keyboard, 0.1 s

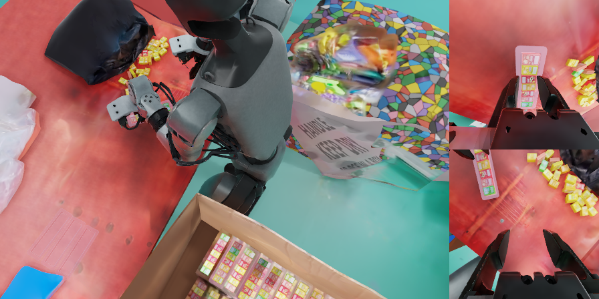R -102 968 707, -44 89 -12, -25 1 97, 55. L -231 1001 572, -16 98 14, -40 -20 89, 29. Camera 1047, 0 91 42, 100 0 0

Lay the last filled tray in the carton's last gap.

L> r3 s2 i2 e1 j1 x13
